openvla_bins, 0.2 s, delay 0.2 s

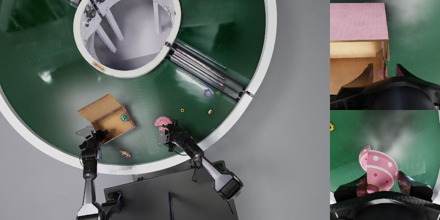R 16 121 1085, -28 -3 96, -14 99 -1, 52. L -365 125 1093, -28 -36 89, -87 49 -7, 36. Camera 1189, 1 -4 -100

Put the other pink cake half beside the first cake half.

126 132 142 127 127 111 153 128 128 128 128 128 128 108
